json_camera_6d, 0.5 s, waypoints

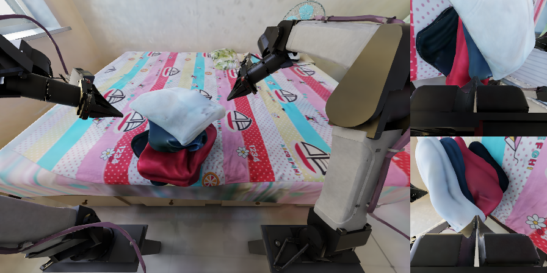R 93 -150 480, -72 33 61, 69 46 56, 0. L -277 -74 404, 59 8 81, 64 -65 -40, 0. Camera 468, 0 -66 -75
{"right": {"position": [0.093, -0.150, 0.480], "rotation": [0.101, -0.822, 0.561, 0.690, 0.464, 0.555], "gripper": 0.000}, "left": {"position": [-0.277, -0.074, 0.404], "rotation": [-0.492, -0.755, 0.433, 0.642, -0.651, -0.405], "gripper": 0.000}}

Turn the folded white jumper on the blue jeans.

{"right": {"position": [0.046, -0.165, 0.501], "rotation": [0.075, -0.777, 0.625, 0.530, 0.561, 0.636], "gripper": 0.000}, "left": {"position": [-0.266, -0.074, 0.417], "rotation": [-0.553, -0.665, 0.502, 0.457, -0.746, -0.485], "gripper": 0.000}}
